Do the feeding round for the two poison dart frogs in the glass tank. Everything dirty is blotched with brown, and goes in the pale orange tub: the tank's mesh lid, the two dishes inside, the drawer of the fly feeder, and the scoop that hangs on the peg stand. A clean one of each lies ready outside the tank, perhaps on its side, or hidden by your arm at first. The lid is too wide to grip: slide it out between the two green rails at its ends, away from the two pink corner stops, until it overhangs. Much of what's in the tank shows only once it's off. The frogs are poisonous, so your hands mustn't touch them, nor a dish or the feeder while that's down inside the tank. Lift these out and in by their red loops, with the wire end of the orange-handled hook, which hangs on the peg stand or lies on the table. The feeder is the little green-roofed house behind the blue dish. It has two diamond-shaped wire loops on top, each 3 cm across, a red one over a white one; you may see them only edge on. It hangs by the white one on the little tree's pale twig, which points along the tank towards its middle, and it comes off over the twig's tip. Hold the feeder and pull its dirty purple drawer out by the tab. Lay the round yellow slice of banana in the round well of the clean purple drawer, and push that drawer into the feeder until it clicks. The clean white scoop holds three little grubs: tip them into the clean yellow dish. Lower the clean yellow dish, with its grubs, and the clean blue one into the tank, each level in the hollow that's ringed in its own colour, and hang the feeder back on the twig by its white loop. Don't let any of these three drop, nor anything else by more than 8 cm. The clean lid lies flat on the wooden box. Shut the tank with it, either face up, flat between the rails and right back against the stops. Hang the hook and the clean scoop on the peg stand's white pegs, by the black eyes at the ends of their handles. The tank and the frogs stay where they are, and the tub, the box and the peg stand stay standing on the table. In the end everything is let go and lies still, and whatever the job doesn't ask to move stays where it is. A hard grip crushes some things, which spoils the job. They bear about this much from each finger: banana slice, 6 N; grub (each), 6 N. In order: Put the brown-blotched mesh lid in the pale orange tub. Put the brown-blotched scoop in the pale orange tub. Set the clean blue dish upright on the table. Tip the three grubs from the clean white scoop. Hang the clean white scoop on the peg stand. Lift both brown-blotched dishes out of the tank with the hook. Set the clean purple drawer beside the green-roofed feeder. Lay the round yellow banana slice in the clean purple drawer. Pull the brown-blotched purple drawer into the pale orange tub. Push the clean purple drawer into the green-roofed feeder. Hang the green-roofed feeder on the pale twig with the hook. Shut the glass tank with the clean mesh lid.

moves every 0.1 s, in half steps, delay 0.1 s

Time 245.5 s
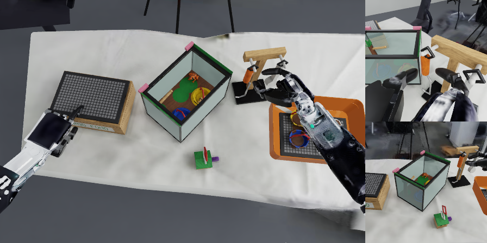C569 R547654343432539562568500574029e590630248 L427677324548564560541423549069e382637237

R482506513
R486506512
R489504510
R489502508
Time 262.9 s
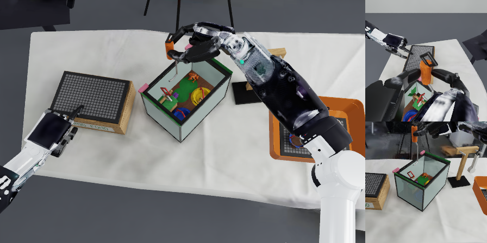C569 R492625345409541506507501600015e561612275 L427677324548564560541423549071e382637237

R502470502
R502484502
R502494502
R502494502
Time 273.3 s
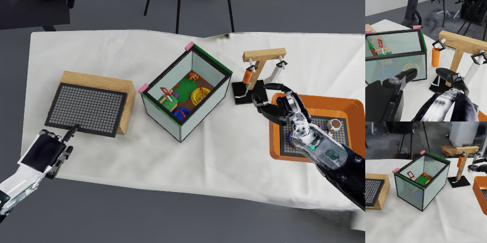C569 R546652332443539572579501562031e596619242 L425678312549563561540422548073e379631229

L492498511521500481483
L490500512519500481487
L491500509514498488494
L495500509512498488489
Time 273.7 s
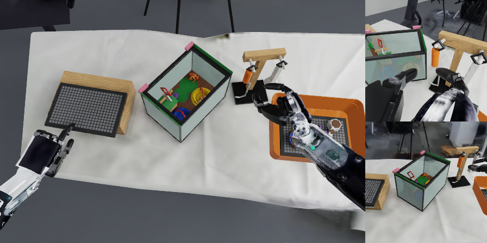C569 R546652332443539572579501562031e596619242 L424677314556547569530412536056e380636227

L495498509516500488488
L493500509516500488495
L495500507509500493500
L497498508509500493492
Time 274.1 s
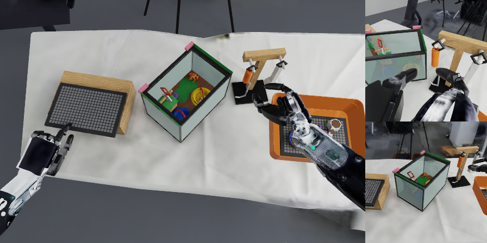C569 R546652332443539572579501562031e596619242 L423677315559535573523406527044e382641226

L497496508511500490492
L497498508511500490500
L497498508511500490500e519538489
L497498507509498493500e518538487
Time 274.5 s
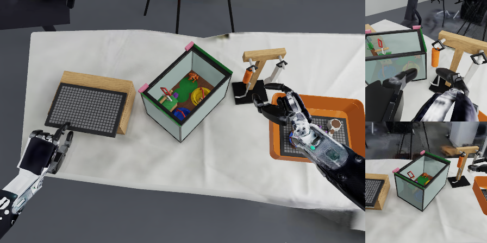C569 R546652332443539572579501562031e596619242 L422676317561525575517403519037e383645226

L497504505505498495489
L499502506504500497489
L499500510504500497500
L499498510503500495500e516526496
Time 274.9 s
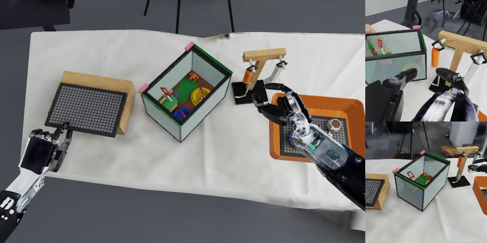C569 R546652332443539572579501562031e596619242 L422676318562520576513402515026e386650225

L501498510505500495500e519530493
L499502508503498495500
L499502506504500497500
L501498506504500499476
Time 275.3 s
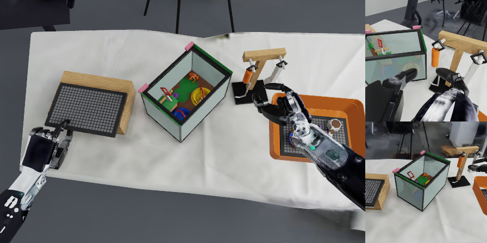C569 R546652332443539572579501562031e596619242 L422676320562517577511401513026e388654224

L501500504500500500476e508510497
Le505508495
hold
hold
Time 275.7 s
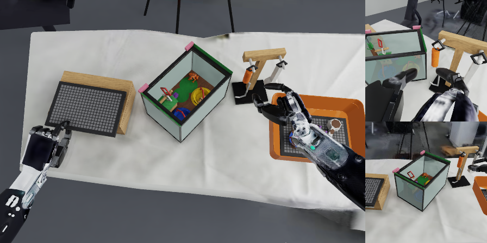C569 R546652332443539572579501562031e596619242 L422676321562516577511401512007e389655225

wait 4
L499490494
L499478490
L497470490
L497476492
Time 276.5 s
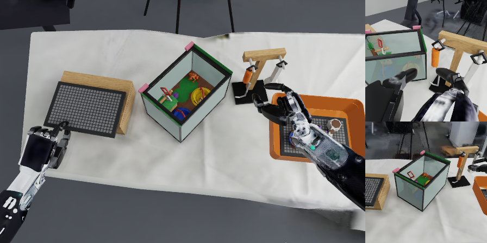C569 R546652332443539572579501562031e596619242 L422673319562516577510401512007e388654223

L497476496e502502486
L500472498e502504488
L499470496
L499470496
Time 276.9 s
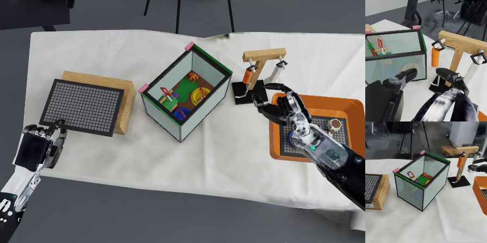C569 R546652332443539572579501562031e596619242 L422668318562516577511401512007e388653221

L500468498
L500468498
L498474498
L498476500
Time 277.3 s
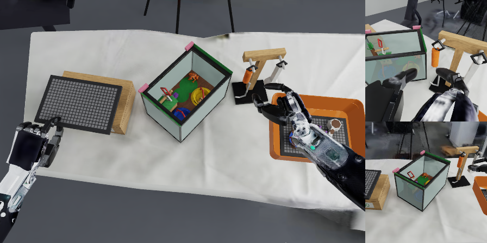C569 R546652332443539572579501562031e596619242 L422662318562516577511401512007e386650220

L500472500
L500468500
L500468500
L500468500
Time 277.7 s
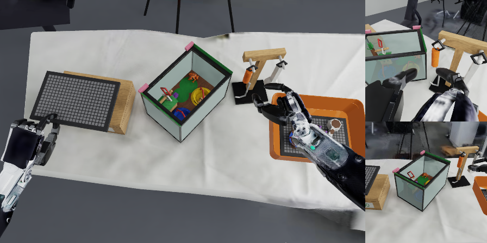C569 R546652332443539572579501562031e596619242 L421657318562516577510401512007e385648220

L500468500
L500470500
L500470500
L500468500
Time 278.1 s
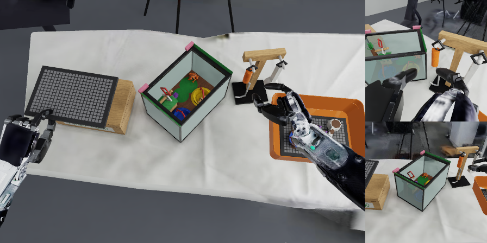C569 R546652332443539572579501562031e596619242 L421651318562516577510401512007e384645220

L500468500
L500468498
L500468498
L500470500
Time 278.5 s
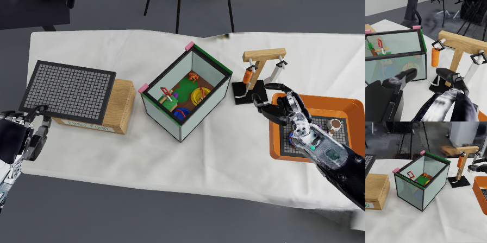C569 R546652332443539572579501562031e596619242 L421645318562516577510401512007e383643220

L500480500
L500478500
L500472500
L500470500
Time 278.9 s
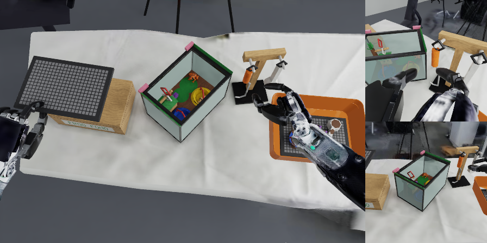C569 R546652332443539572579501562031e596619242 L421640318562516577510401512007e382641220

L500482500
L500494500
hold
hold
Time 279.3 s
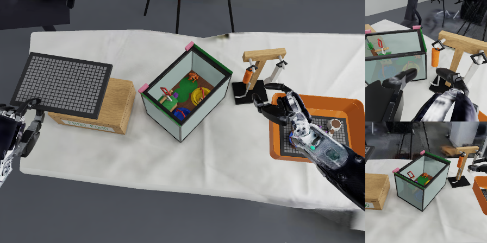C569 R546652332443539572579501562031e596619242 L421638318562516577511401512007e382641220

L502502502e502506502
L505510507500496502498e507520505
L512522514498492502498e516538512
L522530523496490503498e525556521
L537534529494488501498e537570531
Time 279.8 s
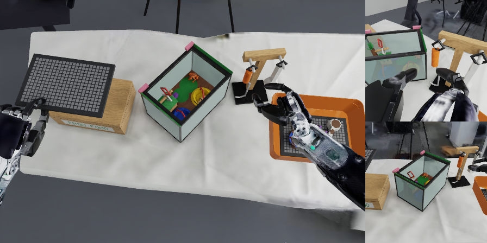C569 R546652332443539572579501562031e596619242 L423641320559519579513402514007e384646222

L554534537494488501498e546576542
L573530540496490499498e558578554
L591518543496492499498e570576565
L611506540497494496498e579568571
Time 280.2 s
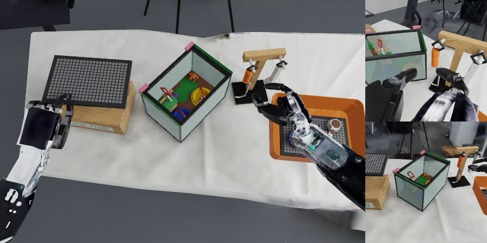C569 R546652332443539572579501562031e596619242 L435649327551525582514403521007e394660230

L625488536499496494498e586556576
L631476527e588542576
L630462517505502495498e587530572
L621456509505502495498e582518563
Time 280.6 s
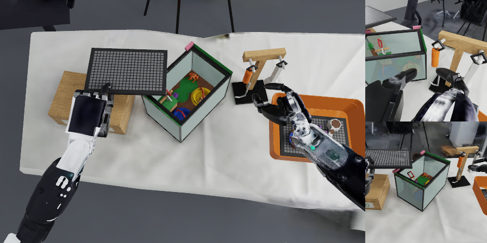C569 R546652332443539572579501562031e596619242 L456649333548526584512404524007e409670243

L603456501505502493498e570510552
L578460497505502495498e554504539
L548474497e532500524
L520488499e514500510
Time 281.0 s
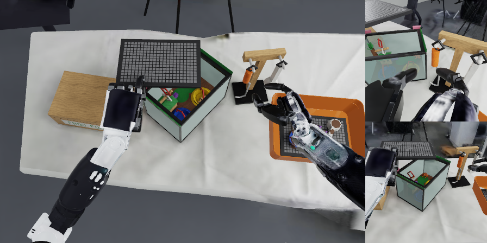C569 R546652332443539572579501562031e596619242 L477641334549522584509403521007e423673253

L504496501
hold
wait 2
R496500499e500500500
R483500494502494498500e498504502
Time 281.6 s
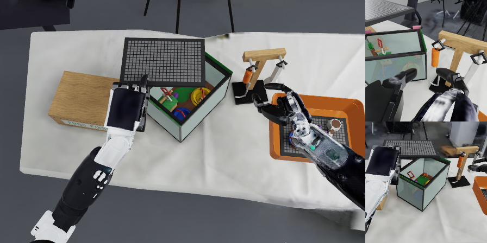C569 R546652332443539572579501562031e596619242 L478640334549522584509402520007e424673254

R466502489503486493500e497508505
R449504483503480492500e495514507
R436504479504474489500e493520509
R427502472508470487500e491524509
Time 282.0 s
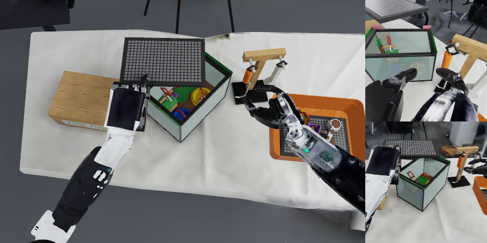C569 R541652330439540568573496568031e595620242 L478640334549522584509402520007e424673254

R422502467512468486500e489526510
R420500463514468484500e487528510
R420498461514468484500e485530510
R421494459518470483500e485532510
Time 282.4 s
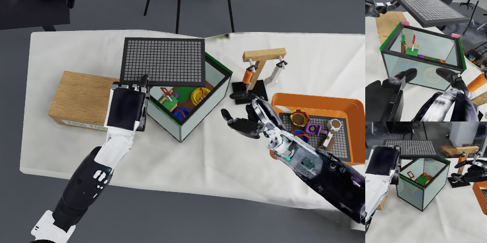C569 R526652324430543557555481581031e594625244 L478640334549522584509402520007e424673254

R426490460520472483500e483534511
R430486462522474483500e483534509
R438482463524478484500e483534509
R444480466524482486500e483532507
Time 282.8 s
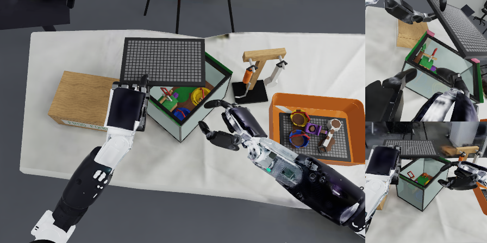C569 R511650316426546549534462586031e590631246 L478640334549522584509402520007e424673254

R451478469522486487500e481532507
R458474474523488489500e480530505
R464474477523492493500e482528505
R471474482520496495500e484524502
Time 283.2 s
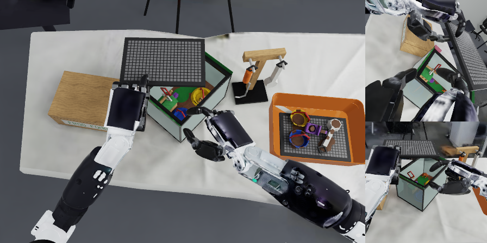C569 R501644310426545550519442579031e587638247 L478640334549522584509402520007e424673254

R476476485518498495500e486522502
R482478488516498496500e488518502
R486484490510498499500e492512501
R493490495e494508501
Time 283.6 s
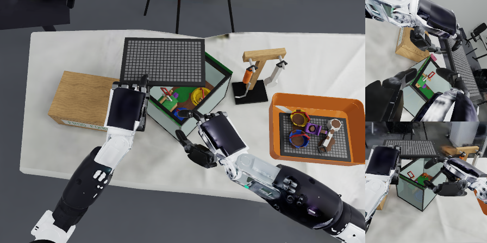C569 R497640307427541554515432572032e584642247 L478640334549522584509402520007e424673254

R495496497e496504501
hold
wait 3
R498500500502500500500e498502500
R497500505506502499500e494506501
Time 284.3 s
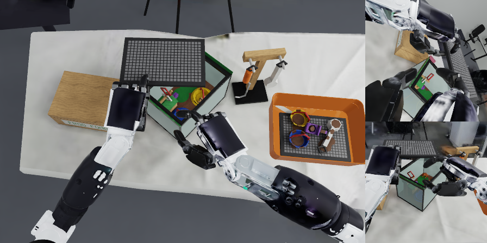C569 R496639307427540555515431571032e584643247 L478640334549522584509402520006e424673254

R493500509510502499500e488514502
R492500513514502496500e484520502
R490500516516502496500e478524503
R486498518518504495500e474528504
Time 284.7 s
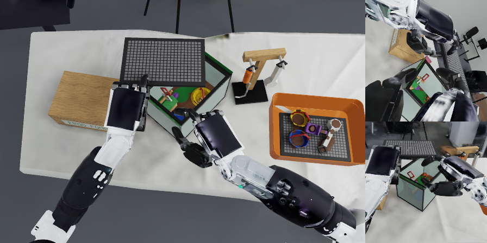C569 R495639308428538558514426566032e582645248 L478640334549522584509402520006e424673254

R485500522521506493500e468532505
R485500524523508493500e464534503
R485500524523510493500e462536502
R485502524523510491500e458538500
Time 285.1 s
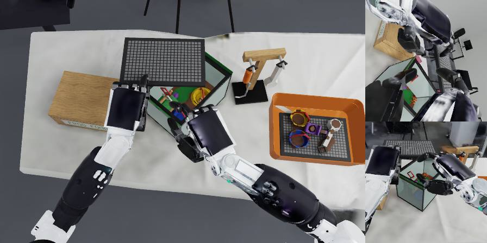C569 R492638313434530568512414550032e575652249 L478640334549522584509402520006e424673254

R488504526521512489500e455536498
R488504526521516489500e453536497
R487504524520516487500e453534497
R489506522516516488500e453532495
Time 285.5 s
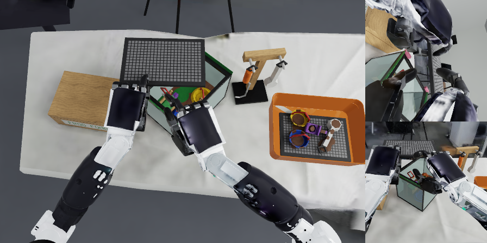C569 R490638319444523579508406534032e566659248 L478640334549522584509402520006e424673254

R491506522514516488500e454528492
R493508519512516488500e454526492
R494508517510516488500e458522492
R494508513508516489500e462518491
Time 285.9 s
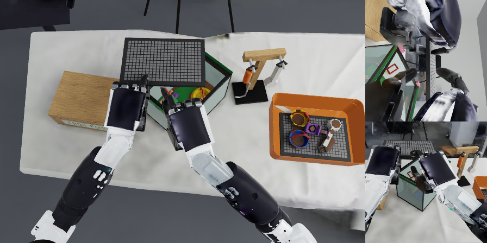C569 R489639323456519588502402522032e557664247 L478640334549522584509402520006e424673254

R496506511506514489500e467514493
R497506508505510491500e473512494
R499504508503508495500e481508495
R499504506e488504498
